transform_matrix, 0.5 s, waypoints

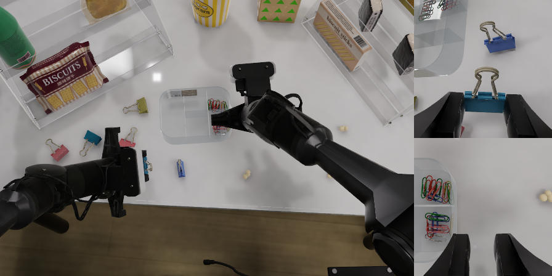R 352 -67 82, 42 5 -91, 12 -99 0, 18. L 254 144 50, 42 -53 -74, -89 -9 -44, 31. Camera 7 6 850, 36 1 -93, 4 -100 0
right matrix: 0.901 0.121 0.417 0.352 0.110 -0.993 0.050 -0.067 0.420 0.001 -0.908 0.082; gripper: 0.018
left matrix: -0.172 -0.893 0.416 0.254 -0.841 -0.087 -0.534 0.144 0.513 -0.442 -0.736 0.050; gripper: 0.031

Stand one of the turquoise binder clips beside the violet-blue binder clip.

right matrix: 0.901 0.121 0.416 0.352 0.110 -0.993 0.049 -0.067 0.419 0.001 -0.908 0.082
left matrix: 0.055 -0.981 0.186 0.255 -0.562 -0.184 -0.806 0.112 0.825 -0.060 -0.561 0.062; gripper: 0.028
